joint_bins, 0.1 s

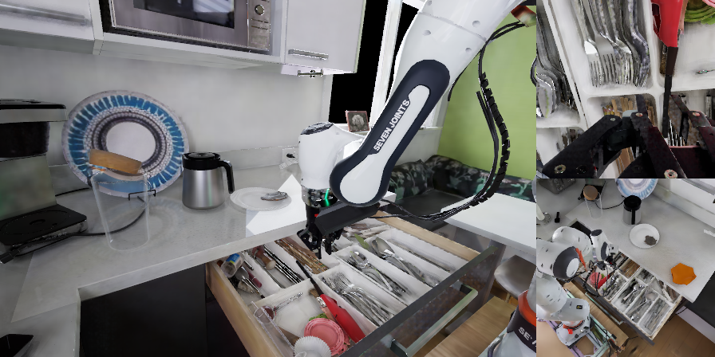R joints 41 5 -22 -149 -24 151 46, 412 111 -14, 5 -23 -97, 12 97 -22, 28. Camera -33 553 378, 82 -48 -30, -49 -87 4

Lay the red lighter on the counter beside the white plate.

127 131 130 127 132 133 127 82
